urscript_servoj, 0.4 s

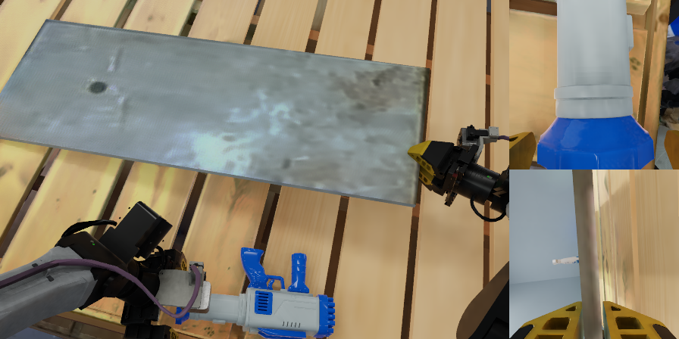R joints -17 133 106 -40 -75 21, 515 -238 146, 37 90 -24, -5 -23 -97, 12. L joints -24 78 32 -27 27 53, 193 85 28, 5 -52 -85, -99 -16 4, 88. Camera 9 -1 858, 49 2 -87, 23 -97 10
servoj([-0.2889, 2.3168, 1.8498, -0.7009, -1.3107, 0.3721]) # right
rq_move(223) # right
servoj([-0.4149, 1.3694, 0.5659, -0.4786, 0.4699, 0.9167]) # left
rq_move(18) # left

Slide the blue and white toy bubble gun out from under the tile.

servoj([-0.2893, 2.3695, 1.8358, -0.7385, -1.2150, 0.2168]) # right
rq_move(238) # right
servoj([-0.4049, 1.2883, 0.6690, -0.6517, 0.4604, 0.9329]) # left
rq_move(16) # left
